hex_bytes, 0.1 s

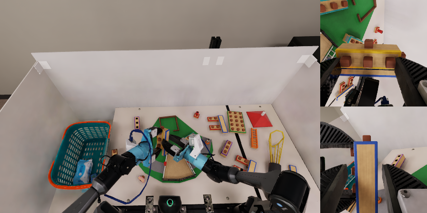R 25 696 360, -79 4 61, 54 53 66, 49. L -16 691 355, 53 53 66, 5 -80 60, 76. Camera 905, -1 78 63, 100 1 0

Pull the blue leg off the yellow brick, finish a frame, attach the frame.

804807802800800800EFC8068057FC8008008009DF
